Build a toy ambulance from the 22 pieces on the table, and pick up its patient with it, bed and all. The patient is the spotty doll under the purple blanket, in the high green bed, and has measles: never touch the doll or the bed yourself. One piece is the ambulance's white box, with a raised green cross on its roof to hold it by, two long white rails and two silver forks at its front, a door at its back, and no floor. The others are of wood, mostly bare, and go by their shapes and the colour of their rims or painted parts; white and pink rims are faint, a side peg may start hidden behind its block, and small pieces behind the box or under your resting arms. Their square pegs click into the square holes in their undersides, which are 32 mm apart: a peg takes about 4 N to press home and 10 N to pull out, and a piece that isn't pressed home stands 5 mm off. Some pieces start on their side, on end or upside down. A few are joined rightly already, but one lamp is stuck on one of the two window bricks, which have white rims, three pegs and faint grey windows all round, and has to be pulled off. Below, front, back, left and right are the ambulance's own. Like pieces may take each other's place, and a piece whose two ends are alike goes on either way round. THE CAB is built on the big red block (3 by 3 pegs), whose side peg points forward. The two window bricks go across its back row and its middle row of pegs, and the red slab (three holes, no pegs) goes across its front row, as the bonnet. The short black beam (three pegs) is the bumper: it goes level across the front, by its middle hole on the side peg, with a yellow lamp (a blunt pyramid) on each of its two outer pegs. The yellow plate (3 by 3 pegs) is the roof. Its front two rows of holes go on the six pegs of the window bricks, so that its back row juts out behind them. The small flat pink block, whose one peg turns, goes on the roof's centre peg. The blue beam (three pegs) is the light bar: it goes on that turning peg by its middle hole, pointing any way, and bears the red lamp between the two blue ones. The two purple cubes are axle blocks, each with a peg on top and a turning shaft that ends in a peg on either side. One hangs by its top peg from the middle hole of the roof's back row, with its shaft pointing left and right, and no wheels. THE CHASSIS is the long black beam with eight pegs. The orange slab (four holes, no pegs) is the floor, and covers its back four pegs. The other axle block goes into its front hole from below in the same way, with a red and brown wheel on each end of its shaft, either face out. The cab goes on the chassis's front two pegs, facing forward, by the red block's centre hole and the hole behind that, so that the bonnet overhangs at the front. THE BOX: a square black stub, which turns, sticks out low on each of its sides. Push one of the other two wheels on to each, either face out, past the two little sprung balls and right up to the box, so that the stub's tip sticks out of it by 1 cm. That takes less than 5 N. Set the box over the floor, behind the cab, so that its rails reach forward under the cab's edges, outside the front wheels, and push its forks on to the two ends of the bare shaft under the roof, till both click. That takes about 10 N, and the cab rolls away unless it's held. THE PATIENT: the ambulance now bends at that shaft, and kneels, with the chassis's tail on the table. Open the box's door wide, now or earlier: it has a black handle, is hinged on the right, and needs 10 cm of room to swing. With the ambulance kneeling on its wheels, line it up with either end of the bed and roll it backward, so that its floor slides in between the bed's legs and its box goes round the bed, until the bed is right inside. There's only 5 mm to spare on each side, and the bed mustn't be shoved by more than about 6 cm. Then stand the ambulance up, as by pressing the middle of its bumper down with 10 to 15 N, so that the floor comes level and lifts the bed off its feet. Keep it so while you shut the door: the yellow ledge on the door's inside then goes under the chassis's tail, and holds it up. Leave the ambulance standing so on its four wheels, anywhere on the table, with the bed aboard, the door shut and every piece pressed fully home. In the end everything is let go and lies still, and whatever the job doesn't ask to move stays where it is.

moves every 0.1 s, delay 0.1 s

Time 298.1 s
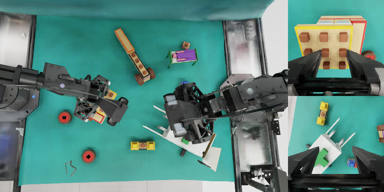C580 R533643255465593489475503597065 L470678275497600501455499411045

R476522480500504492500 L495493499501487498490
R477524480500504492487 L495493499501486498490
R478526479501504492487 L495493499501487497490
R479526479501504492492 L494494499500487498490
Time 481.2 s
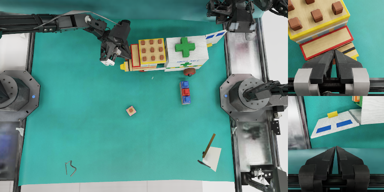C580 R585667350496600501400496497000 L501681319565572474468494405000

R512512501500502497500 L488523500500501506500
R511512500499502497500 L488523499499501506500
R509511500499502497500 L488523500499501506500
R507511499499502498500 L488523499499501506500
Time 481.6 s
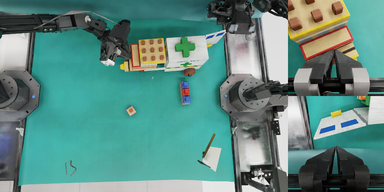C580 R587670351498600501400498498000 L501681319565572474468494405000

R506512498 L488523500500501506500
R505511498 L488523500500501506500
R505508497 L488523500500500506500
R505506498 L488523500500501506500
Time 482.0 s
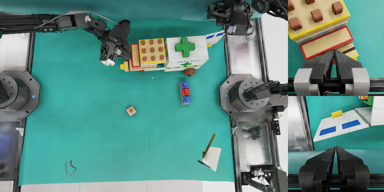C580 R587672351498600502400498499000 L501681319565572474468494405000

R505504498 L488523500499501506500
R505505498 L488523500500501506500
R505504498 L488523500500501506500
R504503498 L487524499500501506500
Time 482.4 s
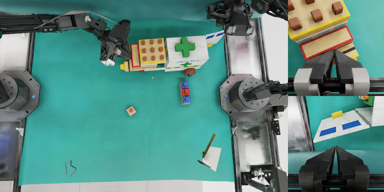C580 R587672351498600501400498499000 L501681319565572474468494405000

R503502499 L488523500499500506500
R502501499 L488523500499501506500
R500500500 L488523500500501506500
L488523500500501506500
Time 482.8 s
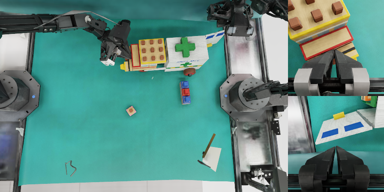C580 R588673350499600501400499500000 L501681319565572474468494405000

L488523500500501506500
L488523500500501506500
R504501499 L488523500500500506500
R508503498 L488524499499501506500
R510502491 L488523499499501506500
R510500484 L488523500499501506500
R508498478501498500500 L488524499499501506500
R505498476 L488524499499501506500
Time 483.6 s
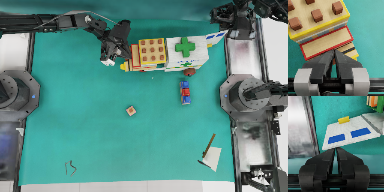C580 R592674346500600500400500501000 L501681319565572474468494405000

R502499475 L487524499499501506500
R499499475 L487523500500501506500
R497500475 L487524499500501506500
R494500474 L488523500500500506500
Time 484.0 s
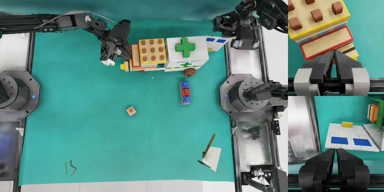C580 R593674338499600501400499501000 L501681319565571474468494405000

R491500474 L488523500500501506500
R489500475 L487524500499501506500
R487500477 L488523499499501506500
R485500478 L488523499500501506500
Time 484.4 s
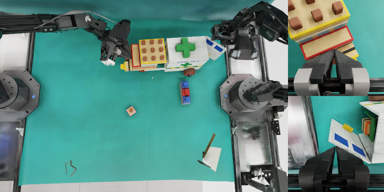C580 R590674330499600501400499501000 L501681319565571474468494405000

R483501480 L488523499500501506500
R481501481 L488522500500501506500
R480499487 L488524499500501506500
R480496492501498501500 L488522500500501506500
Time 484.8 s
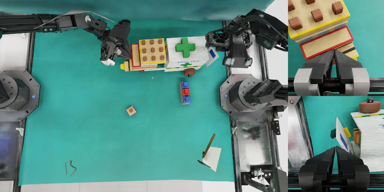C580 R584674324500600501400500501000 L501681319565571474468494405000

R485495498 L488523500499501506500
R487496499 L488522500500501506500
R487496499 L487524499499501506500
R486496499 L487524499499501506500
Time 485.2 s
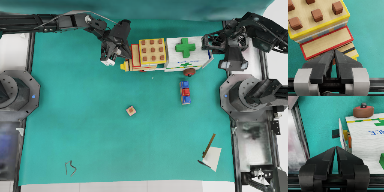C580 R581674322500600501400500501000 L501681319565571474468494405000

R487496500 L487524500500501506500
R487497500 L488522500500501506500
R488497500 L488524499499501506500
R492498499500499501500 L488523500500501506500
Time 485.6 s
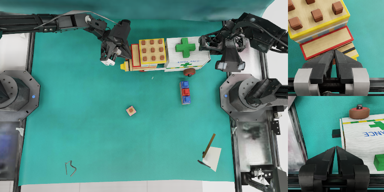C580 R579674322500600501400500500000 L501681319565571474468494405000

R495500498499499500500 L487524499499501506500
R496501497 L488523499500501506500
R496501498 L488524499499501506500
R495500498 L488522500500501506500
R496500498 L488523500500501506500
R496501497 L488524500500501506500
R496500497 L487523499499501506500
R496500498 L488523499500501506500
R496500498 L488524500500501506500
R496500498 L488524500500501506500
R496499498 L488523499500501506500
R496499498 L488523500500501506500
R502499501 L488523500500501506500
R508499504 L488523499500501506500
R508499504 L488523499500501506500
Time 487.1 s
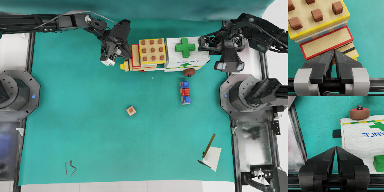C580 R579675322500600500400500499000 L501681319565572474468494405000

R508493507502501501500 L488523499500501506500
R507487508502500502500 L488523500500501506500
R507491505501500501500 L488524500500501506500
R505496503500500500500 L488523499500501506500
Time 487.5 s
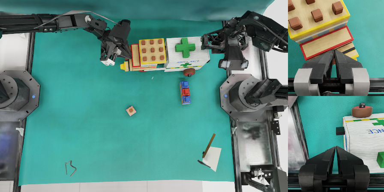C580 R582673323499600501400499500000 L501681319565572474468494405000

R503500500500500499500 L488524500499500506500
L488523499500501506500
R502499501 L488524500500501506500
R502500501 L488524500499500506500
L488523500500501506500
L488522500500501506500
R502499501 L488523500500501506500
L488523499499501506500
L488523499500501506500
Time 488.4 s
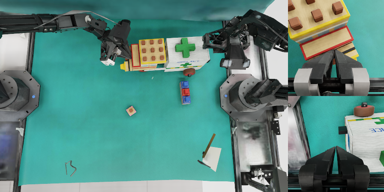C580 R583673323500600500400500500000 L501681319565572474468494405000

L488523499499500506500
L488523499499500506500
L488517500500501505500
L489512500501501504500
L485513500500500505500
L482514498499500506500
L480511498499500506500
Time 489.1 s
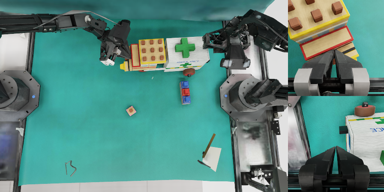C580 R583673323500600501400500500000 L500681319564572474468495405000

L480507498499500505500
L477502498499500505500
L474497498499500504500
L482499499
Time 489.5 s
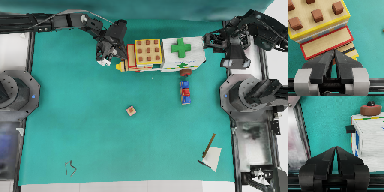C580 R583673323500600501400500500000 L496681319562574474468493406000

L492501500
L496502499
L497502498
L497501499
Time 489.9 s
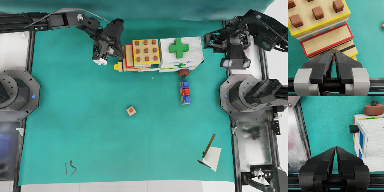C580 R583673323500600501400500500000 L493681319561575474468492405000

L497501498
L497502498
L497502498
L497502499
L497502499
L498501499
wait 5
R498487502501500500500 L499492501501500499500
R497473504502499501500 L498485501
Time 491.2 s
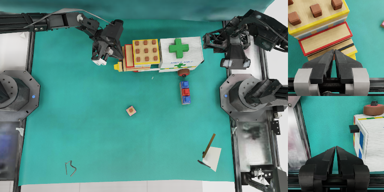C580 R583672323501600500400501499000 L493680319560575473468492406000

R491469499505500500500 L491479499
R486473492507501499500 L485477496499500500500
R482485484508500499540 L479474496499500501514
R482494480509500499540 L475472496500500501510
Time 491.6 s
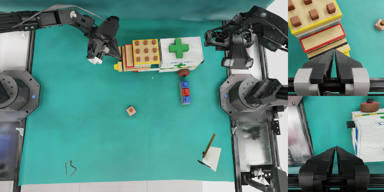C580 R581665321502600505400502501005 L489673317560575473468492406001

R484499482508500500540 L478473497500500500507
R485501481508499501521 L476475496500500500516
R485501480508499502508 L472476495500499501516
R485500481508499503500 L473477496500499501510
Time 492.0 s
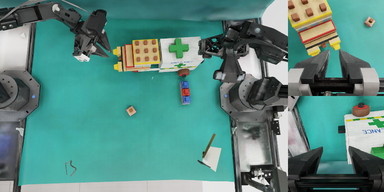C580 R575664314501599516400501503051 L479662315560575473468492406025

R482504476508499503500 L471481494500500501521
R479508471509499502500 L469483494499500501520
R479515468509498500500 L475488496499500500511
R481521468509496498500 L482495498
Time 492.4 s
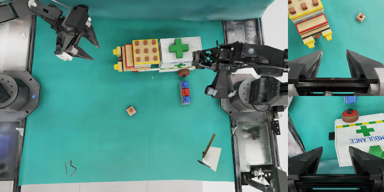C580 R568666305498596526400497504051 L469654313560575473468492406045

R486520475507497497500 L490500499
R488522476508496497500 L497500501
R490524474508497497500 L502500503
R491524473508496498500 L504500505500500500500
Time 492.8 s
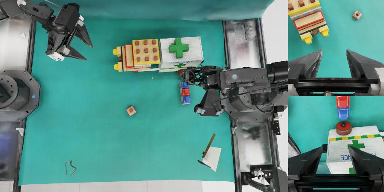C580 R563672297500594534400500502051 L466653312560575473468492406045

R493525472509495499500 L505500505
R494525473509494500500 L505500505
R496523475509494500500 L505500505
R498515484506496500500 L505499505
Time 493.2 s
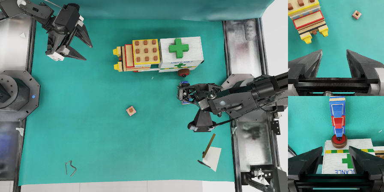C580 R560681287499590544400501497051 L466653312560575472467491406045

R500514491504497500500 L505500505
R500515495503498501500 L505500505
R500516496503497501500 L504501504
R500514496503497501500 L502501503
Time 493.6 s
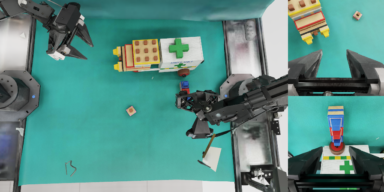C580 R560685285498588548400501495051 L467653313560575473468492406045

R501513497503498500500 L501500502
R501511497503498500500
R501508498
R501507500
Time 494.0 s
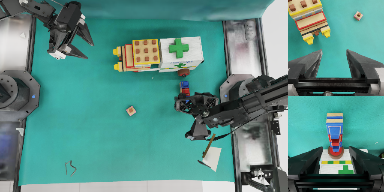C580 R560689284497586550400500493051 L468653313560575473468492406045

R501507502
R502506503
R502504503
R502502501
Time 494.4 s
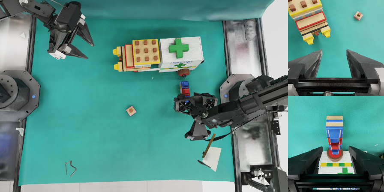C580 R559691284496586550400500492051 L468653313560575473468492406045

R502502502
R502501501
hold
R502501501
hold
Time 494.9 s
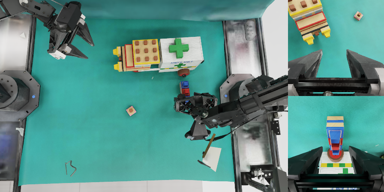C580 R560692284496586551400500492051 L468653313560575473468492406045

hold
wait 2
R499507505
R498515509
R498519511
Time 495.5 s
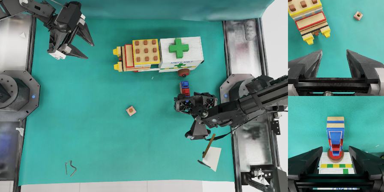C580 R560694285496586551400500492051 L468653313560575473468492406045

R499517510
R500514508
R500512507
R500510506
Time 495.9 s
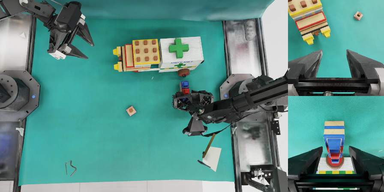C580 R559699288496586551400500492051 L468653313560575473468492406045

R501508505
R501504503
R501502502
R501501502
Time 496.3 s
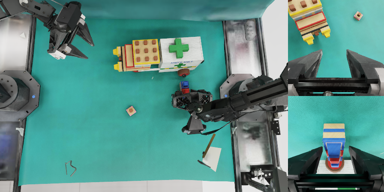C580 R559700289496586551400500492051 L468653313560575473468492406045

hold
R501501501
R501501501
R499500500499500500460
R500501500499500500460
R500500500499500500462
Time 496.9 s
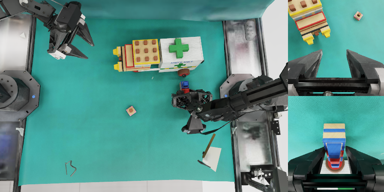C580 R559701289496586551400500492034 L468653313560575473468492406045

R500500500500500500471
R500500500500499500471
R500500500499499500471
R494487498499499501490
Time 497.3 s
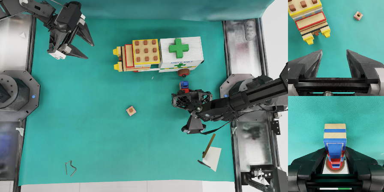C580 R559701289496586550400500492030 L468653313560575473468492406045

R487473496499499503490
R473471492498496503490
R462475488498494502490
R465483490498495502490
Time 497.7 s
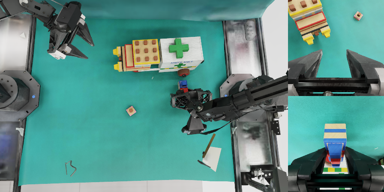C580 R554694288494587549401500487030 L468653313560575473468492406045

R463487489499494502490
R459489489499493502490
R454488488499491502490
R465490491499494502490
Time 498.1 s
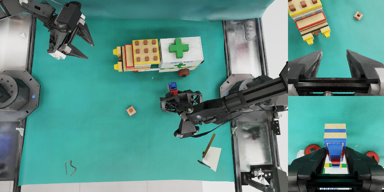C580 R542691284490587547402500478030 L468653313560575473468492406045

R465490491499494502490
R460488491499493502490
R454487489499491502490
R465489492499494502490
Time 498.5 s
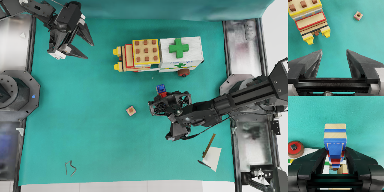C580 R532690282486588546404501471030 L468653313560575473468492406045

R464488492499494503490
R459487492499492503490
R454485491500491503490
R464487493500493503490
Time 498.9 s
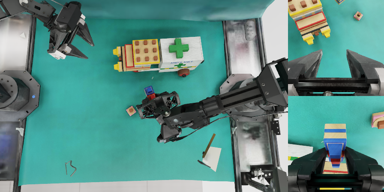C580 R519688280482588544408501461030 L468653313560575473468492406045

R464486494500493503490
R459485494500492503490
R455484493500491504490
R466486495500494504490
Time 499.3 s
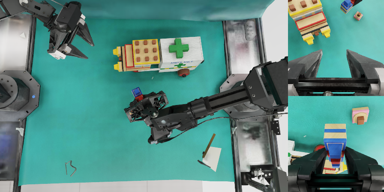C580 R508686278477587543412501452030 L468653313560575473468492406045

R470491495500495504490
R472495495500495504490
R473497496500495504490
R476495497500495504490
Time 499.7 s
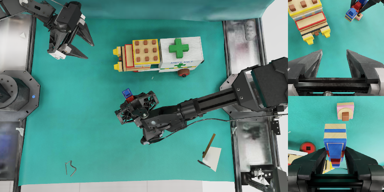C580 R501688278475587543415501448030 L468653313560575473468492406045

R479494497500496504490
R483492498500497503490
R488492497500498503490
R492493499
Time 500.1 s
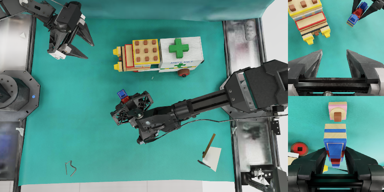C580 R497690277474587542417502445030 L468653313560575473468492406045

R494494498
R496495499499500502490
R498497499
R499497500
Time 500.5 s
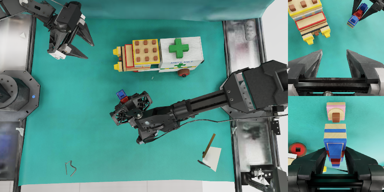C580 R497691277473587542417501444030 L468653313560575473468492406045

R497494500
R497493498
R497493498
R497493499
R497492499
R498493499
R498493499
R497493499
R497494499
R498494499
R498494499
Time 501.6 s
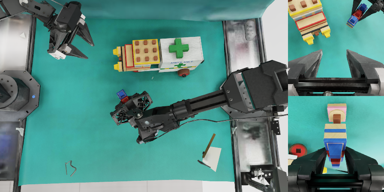C580 R497691278473587542417501445030 L468653313560575473468492406045

R498496500
hold
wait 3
R501495494500499501490
R502490489500499502490
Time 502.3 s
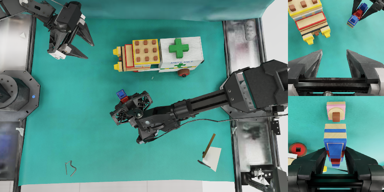C580 R497690277472587542417500445030 L468653313560575473468492406045

R505494486
R509500484
R510504485500498499490
R512506486
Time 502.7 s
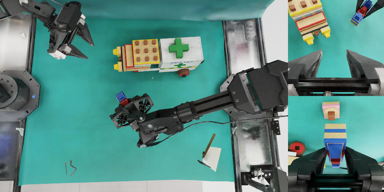C580 R497687273469586541417497444030 L468653313560575473468492406045

R513507487
R514507487
R511510490502498498490
R509513495502498497490
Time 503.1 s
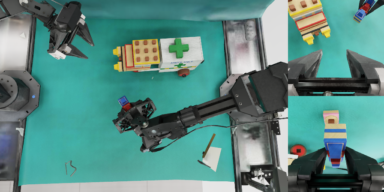C580 R499687270469586541418497444030 L468653313560575473468492406045

R508515499502499497490
R507517500501500496490
R507517500501500496490
R507518499501499496490
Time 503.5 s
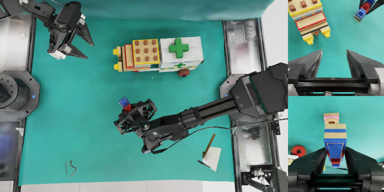C580 R500688269469586541418497443030 L468653313560575473468492406045

R507520499501499496490
R507519501501500496490
R508518502502500496490
R508516502502500496490
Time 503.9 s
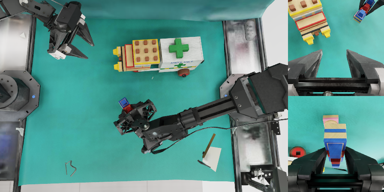C580 R499689269468586541418496443030 L468653313560575473468492406045

R508515502502500496490
R508515501501500496490
R508515501501500496490
R508515501501500496490
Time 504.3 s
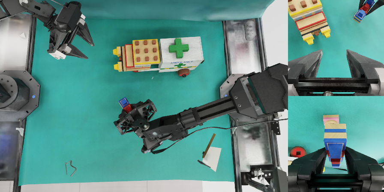C580 R500690270469586541418497443030 L468653313560575473468492406045

R506511500501500497490
R504507500
R502504499
R501502499
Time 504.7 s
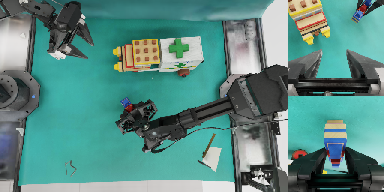C580 R501693270471586542418500443030 L468653313560575473468492406045

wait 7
R500501500
hold
R500502500
R500502500
R501503500
R500502500
